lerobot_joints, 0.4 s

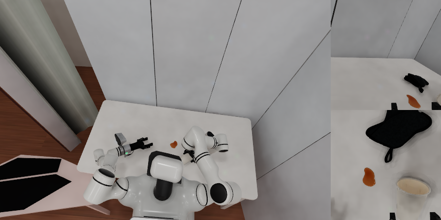R joints 102 117 -100 95 -63 -80 136, 296 -144 96, 10 43 -90, -56 -73 -40, 64. L joints -33 -118 164 -22 -25 90 -68, 383 129 94, 51 -81 -30, -71 -59 39, 64. Camera -158 -22 1326, 55 4 -84, 7 -100 0
{"right_j1.pos": 101.9, "right_j2.pos": 116.7, "right_j3.pos": -100.0, "right_j4.pos": 94.5, "right_j5.pos": -62.7, "right_j6.pos": -80.3, "right_j7.pos": 135.6, "right_grip.pos": 100, "left_j1.pos": -32.9, "left_j2.pos": -118.4, "left_j3.pos": 164.2, "left_j4.pos": -21.7, "left_j5.pos": -24.7, "left_j6.pos": 90.2, "left_j7.pos": -67.5, "left_grip.pos": 100}

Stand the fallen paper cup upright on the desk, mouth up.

{"right_j1.pos": 102.3, "right_j2.pos": 113.2, "right_j3.pos": -95.2, "right_j4.pos": 91.9, "right_j5.pos": -68.5, "right_j6.pos": -75.5, "right_j7.pos": 141.1, "right_grip.pos": 100, "left_j1.pos": -32.9, "left_j2.pos": -118.4, "left_j3.pos": 164.2, "left_j4.pos": -21.7, "left_j5.pos": -24.7, "left_j6.pos": 90.2, "left_j7.pos": -67.5, "left_grip.pos": 100}
